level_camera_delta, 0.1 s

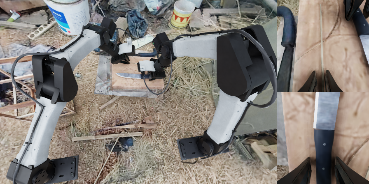R 93 579 350, -32 95 2, -15 -7 99, 40. L -33 558 431, 62 79 6, 2 6 -100, 17. Camera 797, 5 92 40, 100 -5 0

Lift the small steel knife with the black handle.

R500500500500500501460 L498503497499500502483
